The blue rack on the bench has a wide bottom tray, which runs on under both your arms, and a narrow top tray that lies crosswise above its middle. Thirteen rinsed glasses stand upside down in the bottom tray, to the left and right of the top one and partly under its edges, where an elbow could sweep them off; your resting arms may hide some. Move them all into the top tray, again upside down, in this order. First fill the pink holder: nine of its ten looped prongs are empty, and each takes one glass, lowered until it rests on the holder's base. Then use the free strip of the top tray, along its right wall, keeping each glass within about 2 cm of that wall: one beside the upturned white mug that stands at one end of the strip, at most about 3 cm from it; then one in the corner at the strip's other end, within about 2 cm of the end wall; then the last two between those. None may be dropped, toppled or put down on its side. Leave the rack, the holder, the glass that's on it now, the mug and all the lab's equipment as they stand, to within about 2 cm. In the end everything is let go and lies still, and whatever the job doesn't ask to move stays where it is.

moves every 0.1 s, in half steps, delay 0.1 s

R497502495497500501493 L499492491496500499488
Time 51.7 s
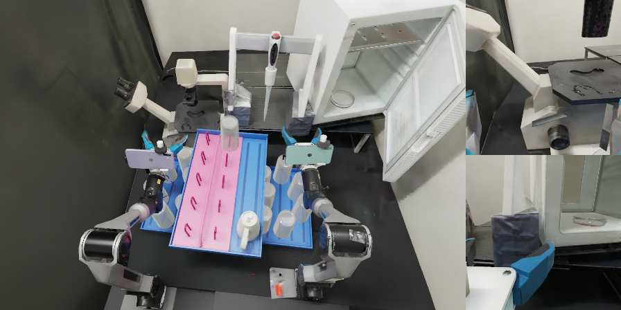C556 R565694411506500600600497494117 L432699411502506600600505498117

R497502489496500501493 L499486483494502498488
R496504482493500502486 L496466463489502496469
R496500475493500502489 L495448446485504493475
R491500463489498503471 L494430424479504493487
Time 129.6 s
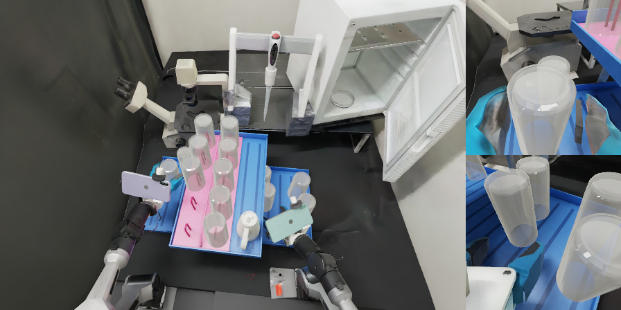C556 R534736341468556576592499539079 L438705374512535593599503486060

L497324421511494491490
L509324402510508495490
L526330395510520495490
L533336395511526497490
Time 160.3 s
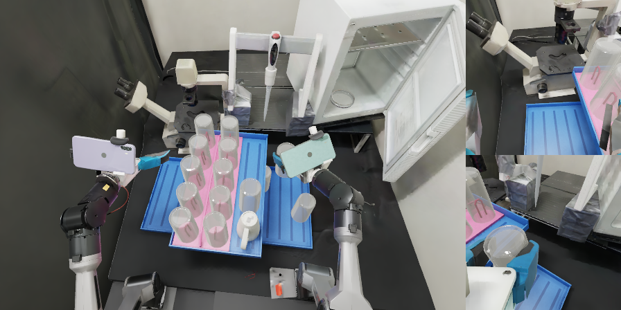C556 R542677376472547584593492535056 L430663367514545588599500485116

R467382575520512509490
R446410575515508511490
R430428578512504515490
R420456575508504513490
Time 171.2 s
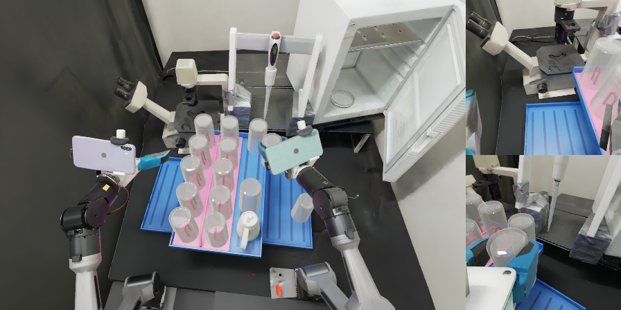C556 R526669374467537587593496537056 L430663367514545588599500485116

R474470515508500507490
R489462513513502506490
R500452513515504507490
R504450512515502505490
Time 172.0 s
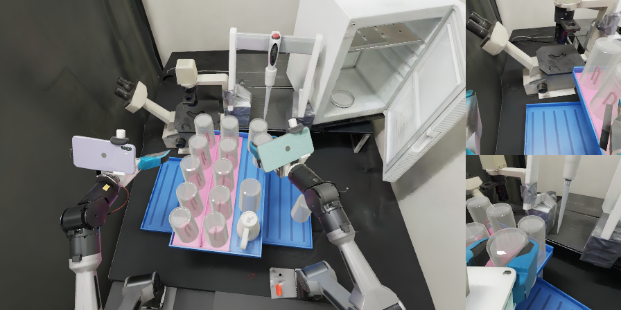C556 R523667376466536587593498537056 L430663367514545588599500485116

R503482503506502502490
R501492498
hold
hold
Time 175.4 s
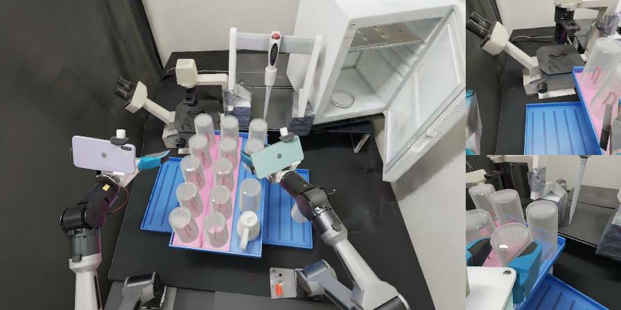C556 R517678373462539583591503541070 L430663367514545588599500485116

R556462445495512503512
R574478442494518500512
R597512435490524492518
R612536430487528487512
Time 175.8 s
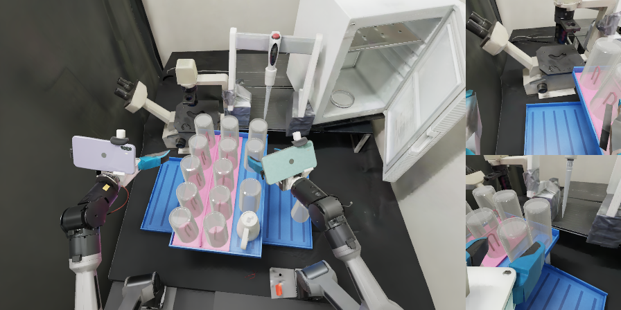C556 R527675363468543584594505534088 L430663367514545588599500485116

R621568422484532486506
R623596415479534487500
R621614414476538490500
R619618415475542494500
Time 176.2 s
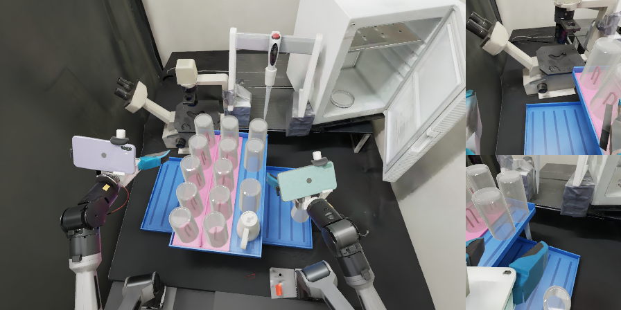C556 R545686349485553584599500517093 L430663367514545588599500485116

R602610433480540496500
R589604449484538497500
R561578474490528499500
R537556489494520500500
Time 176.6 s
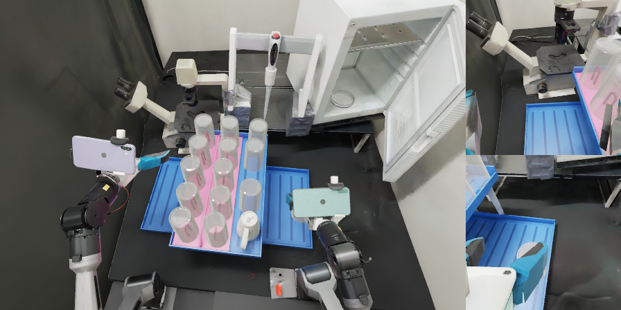C556 R561704339504562578600500496093 L430663367514545588599500485116

R515528499498510499500
R505506504
R500494506
R498492506
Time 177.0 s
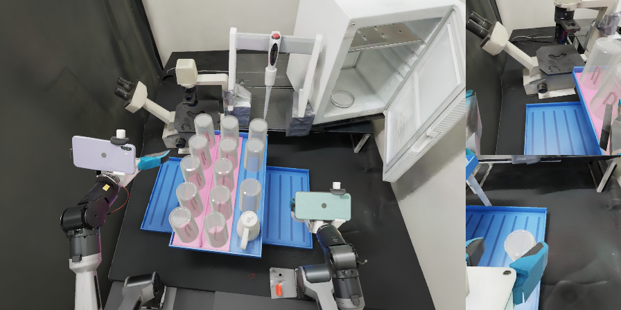C556 R563708338506564576600500492093 L430663367514545588599500485116

R498492506
R499494504
hold
hold
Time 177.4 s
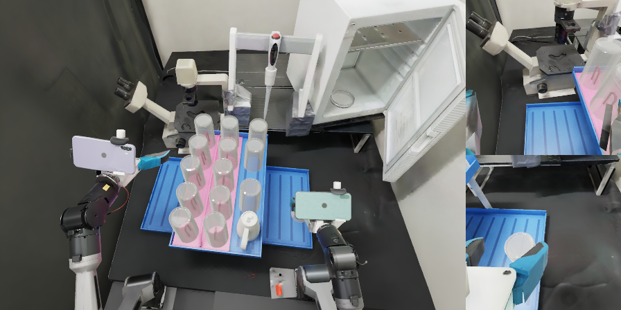C556 R563707339506563578600500492093 L430663367514545588599500485116

hold
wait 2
R504512506500502500500
R509526511497506501500
R511542525497508501500
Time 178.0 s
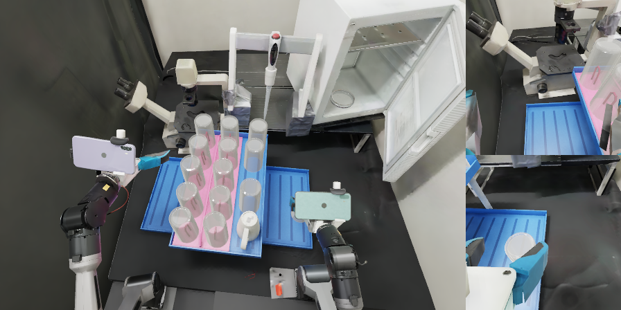C556 R563709340507563578600500491093 L430663367514545588599500485116

R511550535497508501500
R509544537500506500500
R509534530
R504518518501502498460
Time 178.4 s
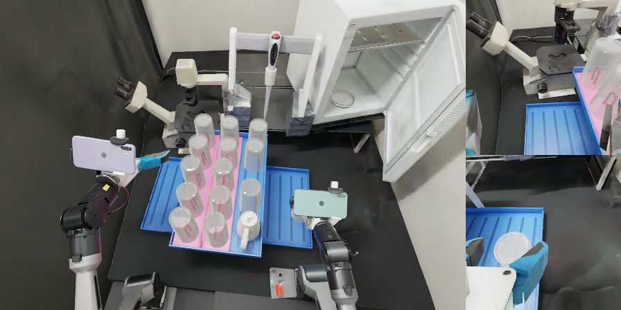C556 R565716345509563577599501488093 L430663367514545588599500485116

R501508511498502499460
R501504504498500499460
R501502503498500499460
R499502502498500499460
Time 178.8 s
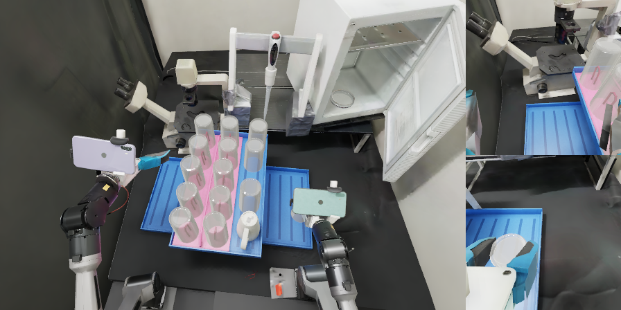C556 R565717346510563577599501487055 L430663367514545588599500485116

R499502502498500499460
R499502502498500499460
hold
hold
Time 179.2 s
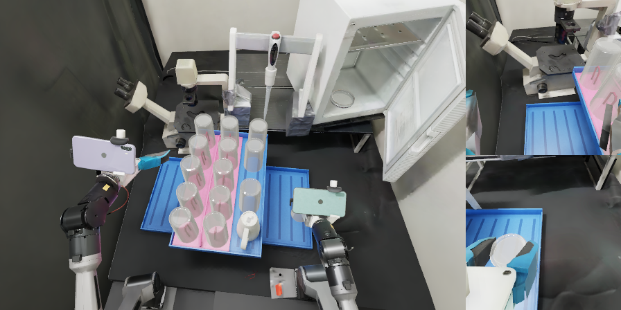C556 R565717346510563577599501487055 L430663367514545588599500485116

R500470506504500499490
R498440512511498499490
R492424512513498500490
R487412515514496503490
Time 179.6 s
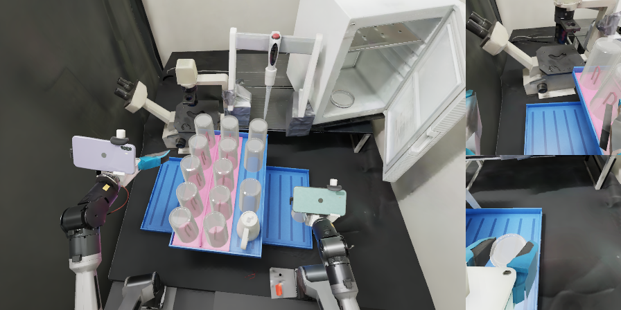C556 R565714346510563577599500487055 L430663367514545588599500485116

R471392518514490503490
R460376518512486502490
R439348520513476500490
R427328522515470499490
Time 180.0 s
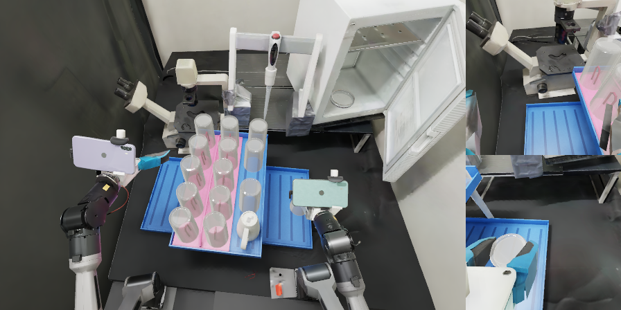C556 R559699348503561579600500496055 L430663367514545588599500485116

R417318523518464497490
R411318521518462496490
R401336518518460497490
R394356513517462499490
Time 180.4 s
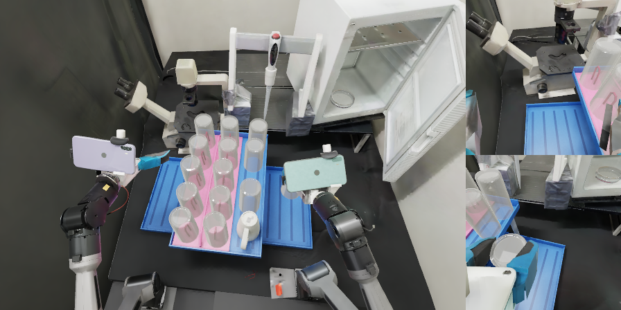C556 R544673352488557581599498516055 L430663367514545588599500485116

R399394513512468502490
R399424511507472504490
R422456508502482507490
R442474504500488506490
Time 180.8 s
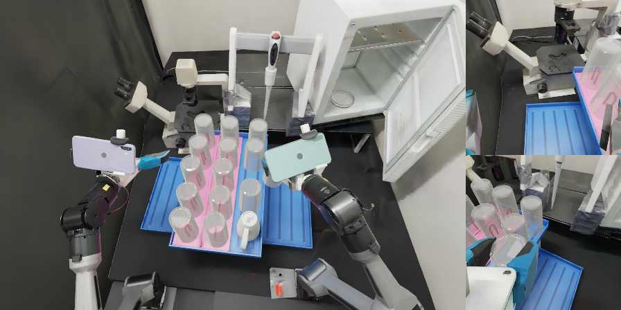C556 R528663355474557578594497533055 L430663367514545588599500485116

R468482502500494506490
R490472499504498506490
R497466497508500507490
R499464497508500507490
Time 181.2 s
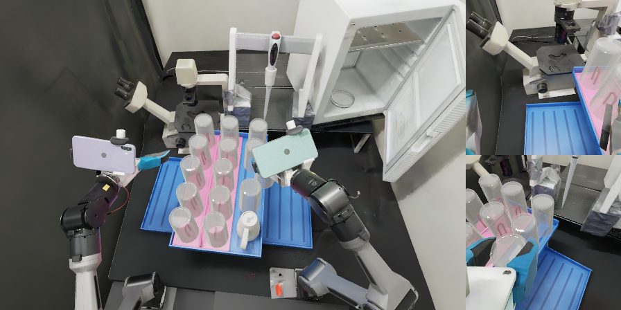C556 R524665355473560576593497536055 L430663367514545588599500485116

R500466500508500507490
R502466501508500507490
R500472500506500506490
R500478500507500504490
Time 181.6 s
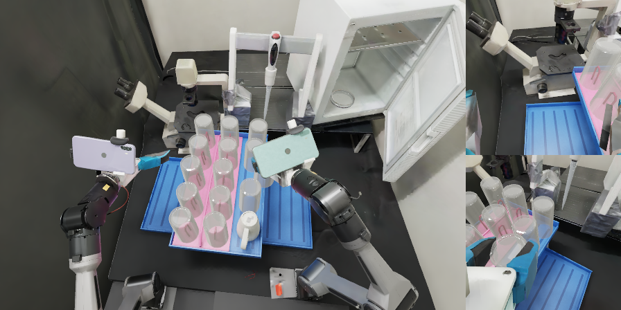C556 R524663355472558576593498535055 L430663367514545588599500485116

R501482498505500504490
R498488499
R499492502
R499496502
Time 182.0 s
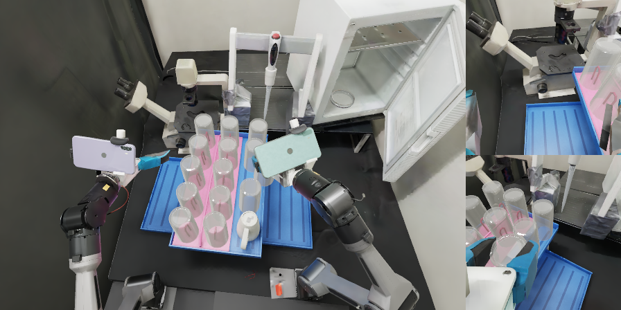C556 R524661355472557577594499535055 L430663367514545588599500485116

hold
hold
hold
hold
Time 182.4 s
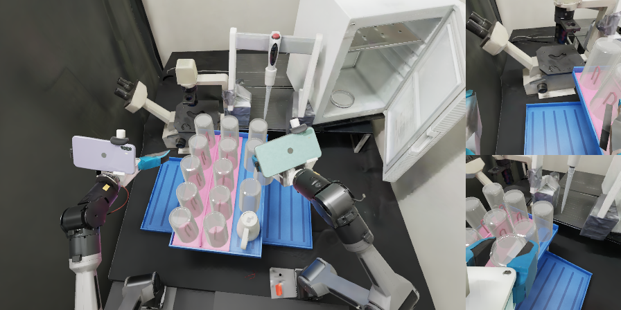C556 R524661355472556578594499535055 L430663367514545588599500485116

hold
R485506501496498499490
R471510505494496500490
R451522509488494498490
R439538513484492497490
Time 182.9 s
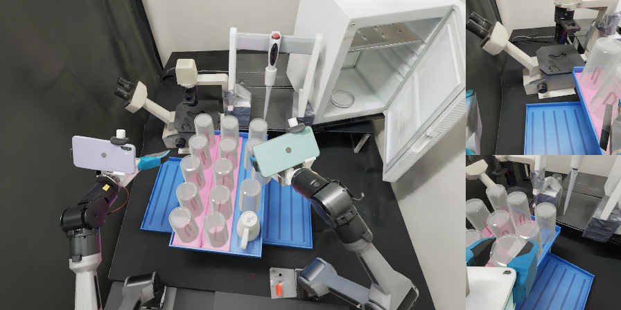C556 R520660356470556577593500537055 L430663367514545588599500485116

R446552510485494495490
R464560507487496496490
R480556502492498497490
R491554503
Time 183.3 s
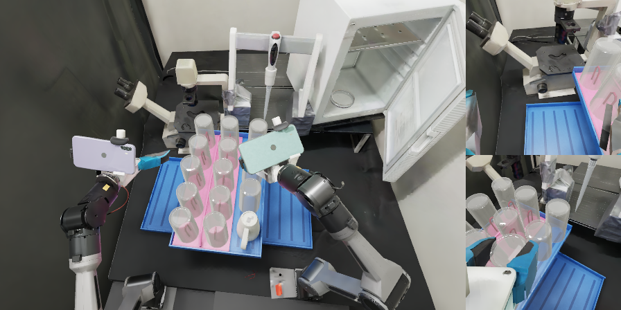C556 R513666357468561573592500540055 L430663367514545588599500485116

R496550501
R501538498496500499490
R503524499496500499517
R503516499496500499517
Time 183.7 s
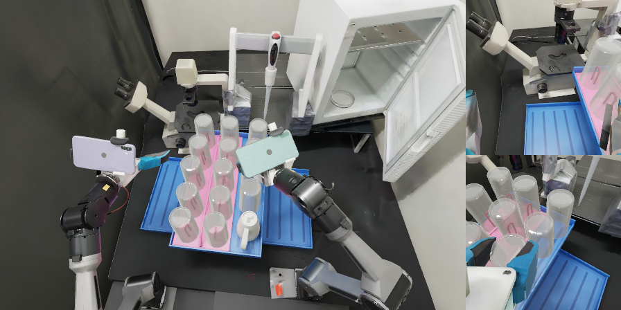C556 R513672357468562572592500540056 L430663367514545588599500485116

R501512496496500499514
R504520495495500496500
R506526494493500496500
R506528494491500495500
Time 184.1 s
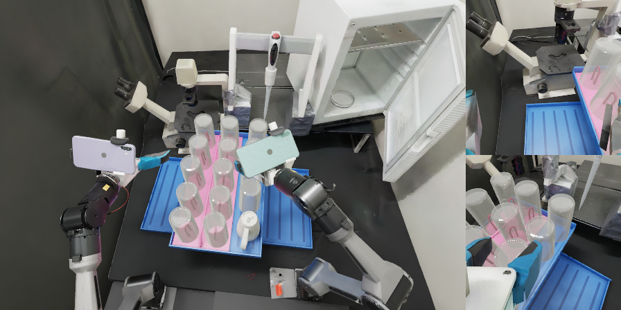C556 R512670358467559573591501540070 L430663367514545588599500485116

R506526494491502495500
R506524494493500496500
R509512491494500494500
R511498487496500494500
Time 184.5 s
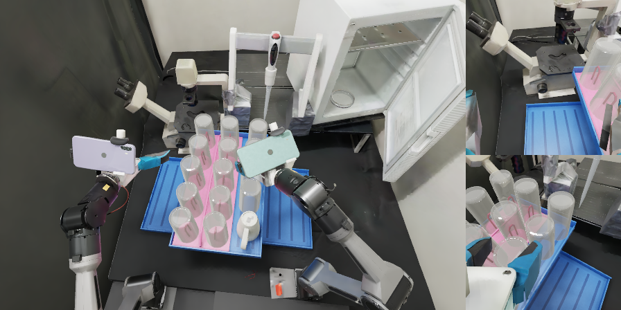C556 R513671357467561572591501540070 L430663367514545588599500485116

R518474478498502499500
R519452475500502506500
R530444478503502511500
R538442481504502514500
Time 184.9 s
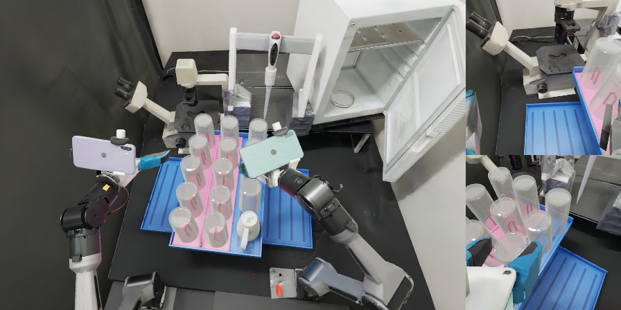C556 R516667354468562572592503539070 L430663367514545588599500485116

R550454489507504511522
R556466496510504508522
R566478505511506504534
R566490511512508502524
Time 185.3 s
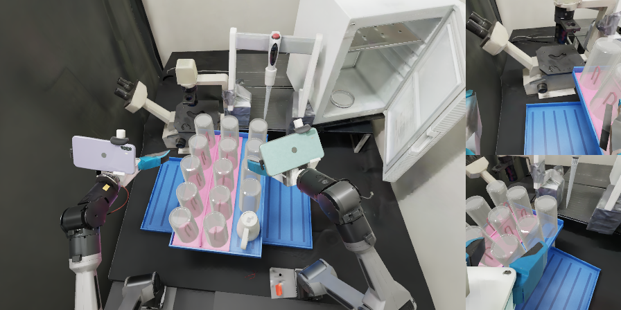C556 R527661354468558575594506535103 L430663367514545588599500485116

R559498518513508500513
R558502521515510499500
R561504525515510499500
R561506525516510497500
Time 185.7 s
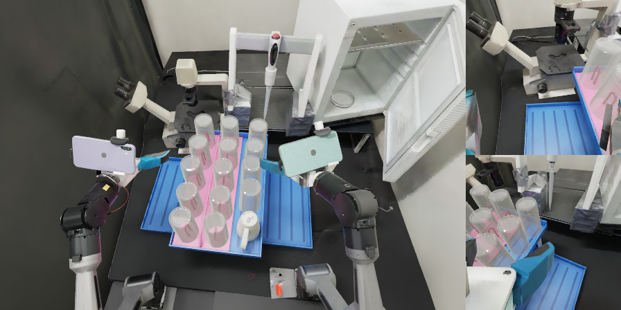C556 R538663357474553580596504529116 L430663367514545588599500485116

R558508523516508497500
R552508521516508497500
R539504517513506498500
R525502513511504499500
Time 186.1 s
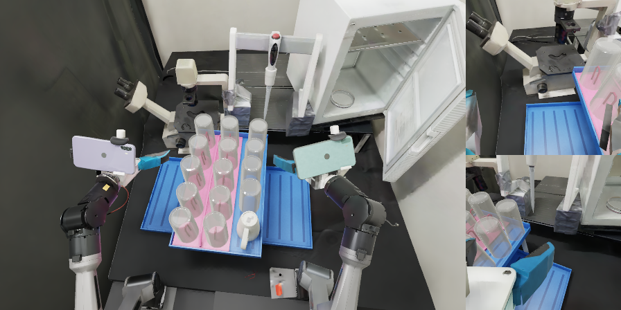C556 R548665360479548585597501524116 L430663367514545588599500485116

R512498508506502500500
R505496504
R499496502
R499496502
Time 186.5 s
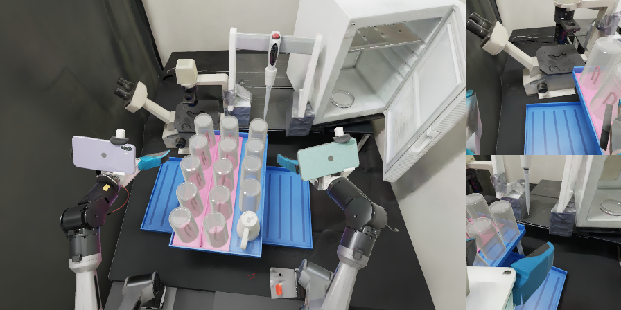C556 R550665361480546587597500523116 L430663367514545588599500485116

R497498501
hold
hold
hold
hold
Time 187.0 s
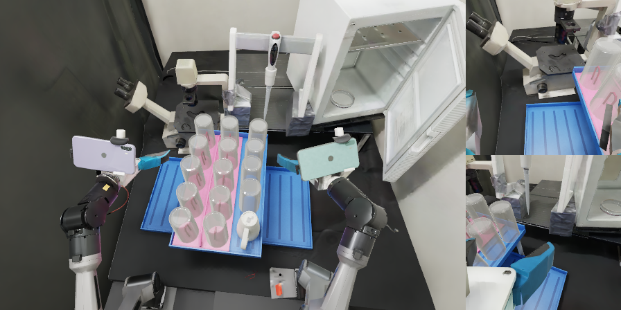C556 R550665361480546587597500523116 L430663367514545588599500485116

hold
hold
hold
hold
